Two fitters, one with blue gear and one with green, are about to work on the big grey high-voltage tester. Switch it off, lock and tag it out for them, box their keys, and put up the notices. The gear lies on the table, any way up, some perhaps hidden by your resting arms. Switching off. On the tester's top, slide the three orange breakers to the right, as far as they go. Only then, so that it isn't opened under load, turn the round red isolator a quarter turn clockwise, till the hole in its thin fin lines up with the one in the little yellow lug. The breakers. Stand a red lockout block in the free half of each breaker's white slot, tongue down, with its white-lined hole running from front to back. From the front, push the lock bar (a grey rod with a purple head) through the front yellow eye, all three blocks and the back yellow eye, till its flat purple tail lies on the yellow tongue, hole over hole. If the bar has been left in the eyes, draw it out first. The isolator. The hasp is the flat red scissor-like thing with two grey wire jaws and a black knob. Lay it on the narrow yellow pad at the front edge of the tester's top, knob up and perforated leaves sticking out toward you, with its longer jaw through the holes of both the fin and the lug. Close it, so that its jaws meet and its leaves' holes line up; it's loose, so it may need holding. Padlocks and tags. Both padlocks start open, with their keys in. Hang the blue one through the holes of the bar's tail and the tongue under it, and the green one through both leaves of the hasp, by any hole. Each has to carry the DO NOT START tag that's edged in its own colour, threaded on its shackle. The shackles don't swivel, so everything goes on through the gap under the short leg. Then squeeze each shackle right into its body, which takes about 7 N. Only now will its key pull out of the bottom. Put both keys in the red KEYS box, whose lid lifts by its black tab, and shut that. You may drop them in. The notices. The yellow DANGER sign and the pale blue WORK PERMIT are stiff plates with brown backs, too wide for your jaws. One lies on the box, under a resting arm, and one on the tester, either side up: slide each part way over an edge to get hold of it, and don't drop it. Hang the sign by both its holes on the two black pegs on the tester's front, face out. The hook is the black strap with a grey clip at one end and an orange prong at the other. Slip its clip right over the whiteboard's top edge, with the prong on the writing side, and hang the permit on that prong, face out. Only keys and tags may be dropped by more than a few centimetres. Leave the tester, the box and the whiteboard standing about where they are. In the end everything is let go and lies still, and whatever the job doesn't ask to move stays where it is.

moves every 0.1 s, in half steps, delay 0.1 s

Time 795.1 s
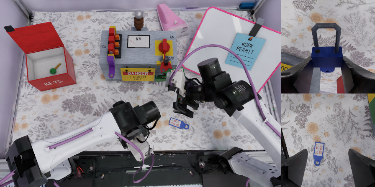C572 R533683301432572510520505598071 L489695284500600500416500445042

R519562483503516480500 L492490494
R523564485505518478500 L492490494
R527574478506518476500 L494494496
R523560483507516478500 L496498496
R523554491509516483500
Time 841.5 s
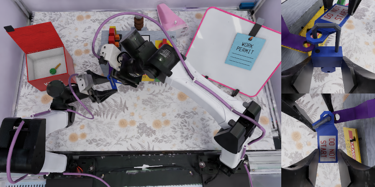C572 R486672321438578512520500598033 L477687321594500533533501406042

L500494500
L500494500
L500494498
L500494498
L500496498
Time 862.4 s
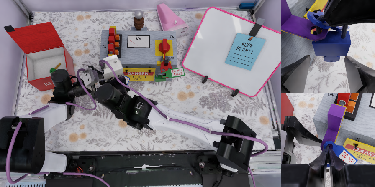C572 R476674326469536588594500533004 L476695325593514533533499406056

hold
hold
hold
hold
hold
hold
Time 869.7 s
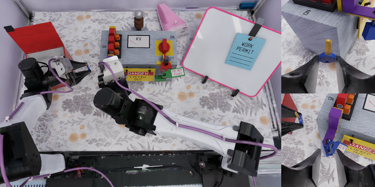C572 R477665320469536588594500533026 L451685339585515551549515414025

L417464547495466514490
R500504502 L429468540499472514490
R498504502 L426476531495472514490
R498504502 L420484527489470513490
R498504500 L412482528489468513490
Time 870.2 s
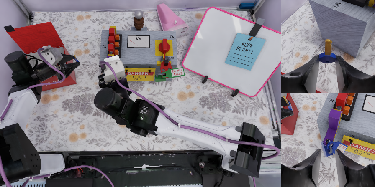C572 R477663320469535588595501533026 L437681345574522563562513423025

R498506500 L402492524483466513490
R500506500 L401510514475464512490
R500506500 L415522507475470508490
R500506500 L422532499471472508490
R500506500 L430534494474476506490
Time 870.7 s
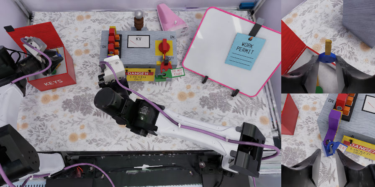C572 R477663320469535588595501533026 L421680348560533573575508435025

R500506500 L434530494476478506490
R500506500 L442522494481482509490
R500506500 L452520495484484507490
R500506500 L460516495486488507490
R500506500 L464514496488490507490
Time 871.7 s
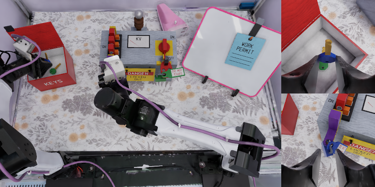C572 R477663320469535588595501533026 L410686345549548573584497446025

R500504500 L474504500496494506490
R500504500 L476502502498496506490
R500504500 L482500505499498508490
R500504500 L486498507502500506490
R500504500 L486496507504500506490
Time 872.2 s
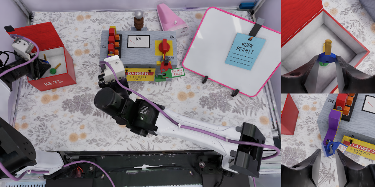C572 R477663320469535588595501533026 L408687344548550573585496447025

R500504500 L486496507504500506490
L488496507504498506490
L490496505
L496498504
L498498502
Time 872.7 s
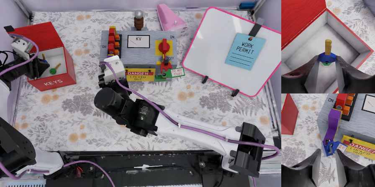C572 R477664320469535588595501533026 L407687345546550573585498448025

L498498502
L498498502
hold
hold
hold
hold
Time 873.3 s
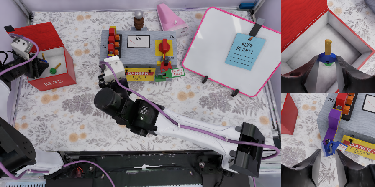C572 R477664320469535588595501533026 L406687345546550574585499448025

hold
hold
hold
R500492494502498500540 L502500498498502500523
R503484486504498500540 L502500498498502500523
R508464466510494501540 L502500498498500500520
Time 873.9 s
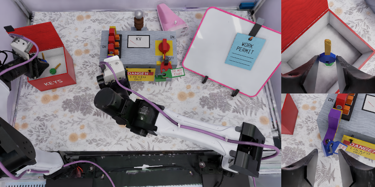C572 R478664320469535588594500533064 L406687345545550574585500448046

R513438449516490503524
R522414435522486505520 L500496502498500502500
R530386434525486514510 L496492504500500506500
R534376440527488516500 L492488507499500510500
R540384442525490516500 L487482511501502518500
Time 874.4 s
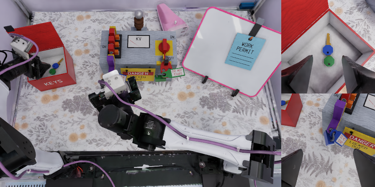C572 R480657307462529588591496541087 L406686346544551574585501448047

R544398445523490514500 L483476515503502522500
R548410443523490510500 L479474517502502528500
R554414443523490512500 L477472517500502532500
R558414444523490512500 L479470515500504534500
R560416444521490513500 L479468515500504536500
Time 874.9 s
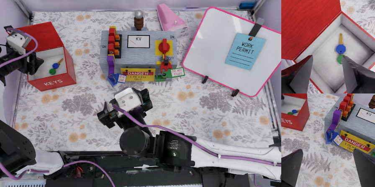C572 R487646297455517588588494547087 L401680348537554576584515448047

R565420448521490513500 L479470513498504538500
R571426448519492513500 L479470511496504538500
R575434451519492513500 L479468511496504538500
R579440455517492513500 L477468509496504538500
R583448459517492513500 L478472507494504538500
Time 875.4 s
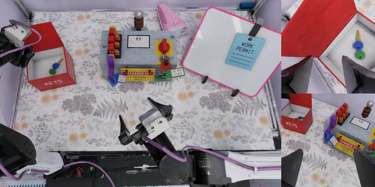C572 R500635284447503585585493553087 L396669352525559576577536447047

R585454463515492513500 L480474507494504538500
R588464466515492513500 L482472507492506538500
R590472470513492513500 L482472505491506540500
R592480474511492511500 L482470505491506540500
R591490482509492511500 L482474505492506538500
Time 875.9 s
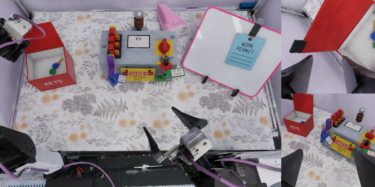C572 R515631277443493582582495557087 L392662353514564576566551445047

R589500486507492510500 L484474505490506537500
R587514490507492508500 L484476507490506537500
R559508494506496504500 L490488505490504527500
R548512499504496502500 L492492505490506527500
R540514503504496500500 L490496507488506527500
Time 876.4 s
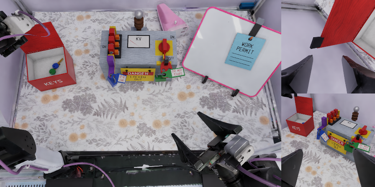C572 R532633275440487579580501560087 L389655354504568574552561441047

R542524501504492500500 L489492513488506529500
R538520500504492502500 L493492514490506525500
R526516500504494502500 L493498516486508529500
R518512499504494500500 L493504516484510531500
R516508499504494500500 L493504520484510531500
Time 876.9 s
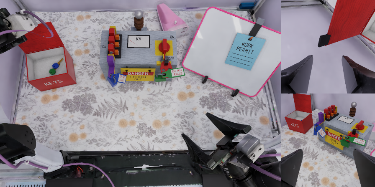C572 R539639275439487578579502562087 L387652357495572570538566435047

R510500499504494500500 L495508514486508523500
R504498498504496500500 L495510510487506521500
R500494498506496498500 L495512510487506521500
R496494498506496498500 L499512516484508523500
R494494496506494498500 L501514516485508521500
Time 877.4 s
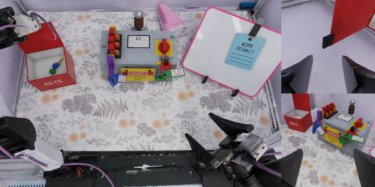C572 R542640275439488578579504562087 L385653359490575565528565429047

R494494496506494498500 L501514514487506517500
R494494496506494500500 L500510506491504511500
R494494496506494500500 L500506502494502508500
R494494496506494500500 L502502504498500506500
R494496496504496500500 L502502504
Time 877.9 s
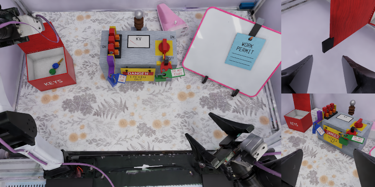C572 R541639275438487578578503563087 L385655360487578561520563425047

R496498498 L504504504
L504504504
L506504506
L504504504
L500504504
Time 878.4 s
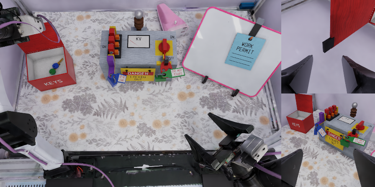C572 R541639275437486576577502564087 L386655361485578561519562424047

L498504502
hold
hold
hold
hold
hold
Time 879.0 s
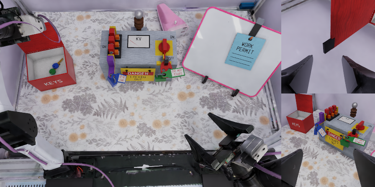C572 R541639275437486576577502564087 L386655361485578561519563424047

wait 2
L500504498
L500510504
L497516508
L495520514
L495524516
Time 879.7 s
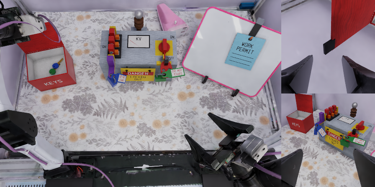C572 R541639275437486576577502564087 L385656362485578561519563424047

L495524518
L495520518
L495518518
L495518518
L497514514
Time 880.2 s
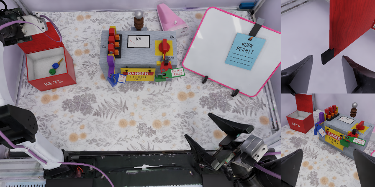C572 R541639275437486576577502564087 L385660364485578560519562424047

L499508508
L500502504
hold
L502498502500502500480
L502498500500502500480
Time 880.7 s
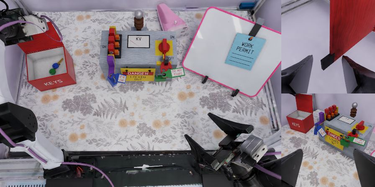C572 R541639275437486576577502564087 L384662366485578561519562424043

L502498500500502500485
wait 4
L503498492502502500500
L505498484506502500500
L508498468510500501500
L513482453516500503500
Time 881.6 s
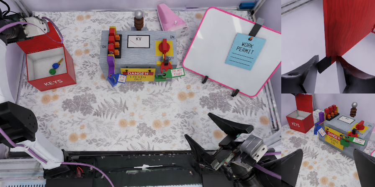C572 R541639275437486576577502564087 L384664365485578561518563424028

L518486439518500503500
L518490435518500501500
L518496439520500501500
L516498443520502501500
L513502447522502503500
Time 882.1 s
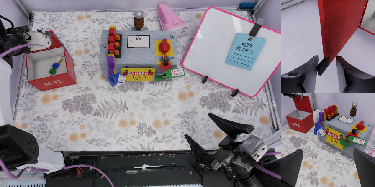C572 R541639275437486576577502564087 L388665353483572568516570430028

L511500449524500504500
L509502452526500504500
L507502456528500504500
L507502460528500506500
L506504462530500506500
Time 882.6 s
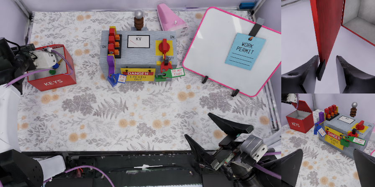C572 R541639275437486576577502564087 L391671342482565574515576436028

L506502464530500506500
L504504466530500506500
L504504470530500506500
L504506472530500506500
L502510476528500506500
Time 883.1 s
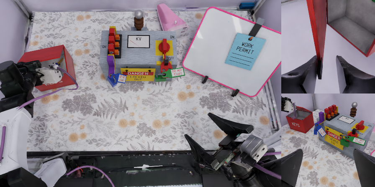C572 R541639275437486576577502564087 L393679334481557580514582444028

L501512478528500506500
L501514482528500506500
L501518484528500508500
L499516490528500508500
L498512494530500508500
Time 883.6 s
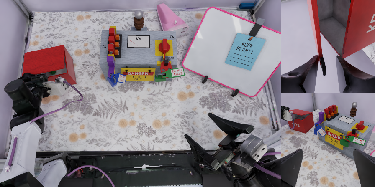C572 R541639275437486576577502564087 L395689328480551583512586450028

L496492502526500506500
L494492506524500506500
L494494508522500505500
L496500504518500503500
L496504502514500503500
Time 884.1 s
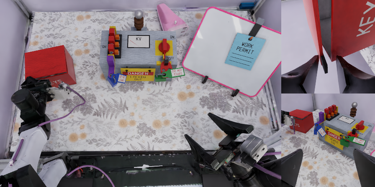C572 R541639275437486576577502564087 L395693327479543588510590458028

L496494504516500503500
L496496504516500503500
L496496502512500501500
L496496502512500501500
L496498502512500501500
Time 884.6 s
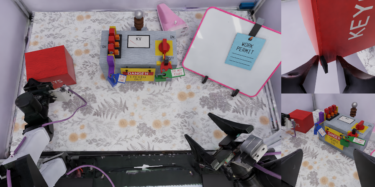C572 R541639275437486576577502564087 L395696327479539589509592462028

L496506500512500501500
L498502500510500501500
hold
L498502496
L498502496
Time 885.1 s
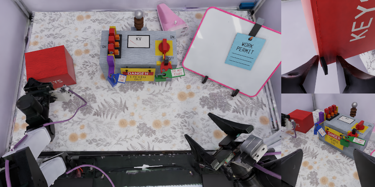C572 R541639275437486576577502564087 L395696328479535591507594465028

L498502496
L498502496
hold
hold
hold
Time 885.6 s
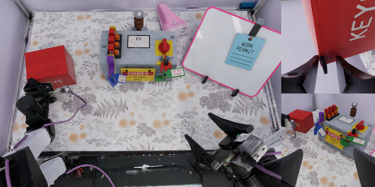C572 R541639275437486576577502564087 L395696327479534592507594466028

hold
L500502500498498498518
L500502498498498498518
L500502500498498498513
L500500500
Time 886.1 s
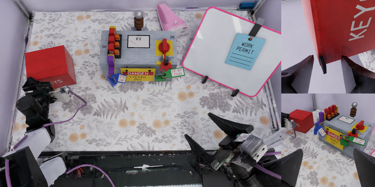C572 R541639275437486576577502564087 L395697327479535591508594466045

hold
L498496500
L501488486
L504480472
L509470454
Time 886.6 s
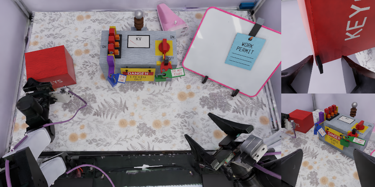C572 R541639275437486576577502564087 L395696326479536591509593465046

L512472441
L514470443
L517470453492504497500
L519470461488506497540
L516466467486506497540
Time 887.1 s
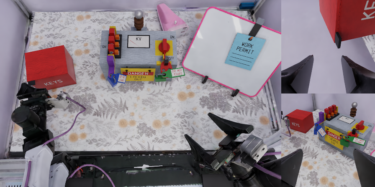C572 R541639275437486576577502564087 L396686316476531592508595470056

L514460475490506497532
L513460481492506499505
L511480489492506499500
L508492497492506499500
L506492502496506502500
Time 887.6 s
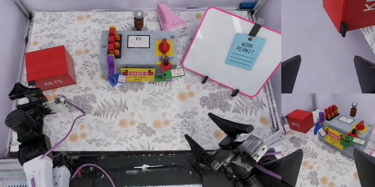C572 R541639275437486576577502564087 L398681312476534591511594467088

L504484506500506504500
L501476508502506504500
L501474508504506504500
L501476508504506504500
L504484506504506504500
